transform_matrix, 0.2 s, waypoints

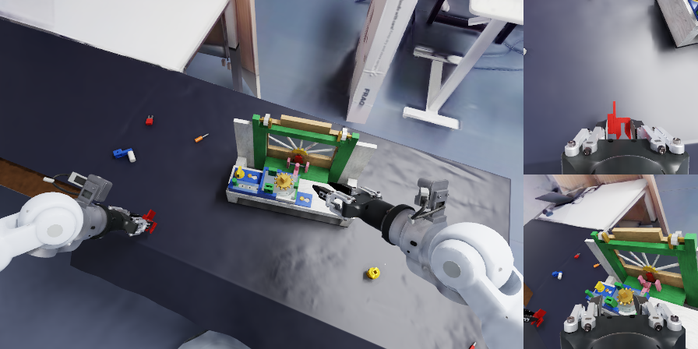R 503 -83 278, 44 68 -58, 57 -71 -40, 45. L 358 324 84, 35 -12 -93, -15 -99 7, 32. Camera 198 -45 898, 42 14 -90, 31 -95 0
right matrix: 0.688 0.574 0.444 0.503 0.156 -0.715 0.682 -0.083 0.708 -0.400 -0.581 0.278; gripper: 0.045
left matrix: 0.924 -0.149 0.352 0.358 -0.114 -0.986 -0.119 0.324 0.365 0.070 -0.928 0.084; gripper: 0.032

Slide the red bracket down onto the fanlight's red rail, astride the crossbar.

right matrix: 0.804 0.420 0.422 0.471 0.008 -0.717 0.697 -0.048 0.595 -0.557 -0.579 0.258
left matrix: 0.839 -0.337 0.427 0.376 -0.242 -0.934 -0.261 0.270 0.487 0.116 -0.866 0.108; gripper: 0.021
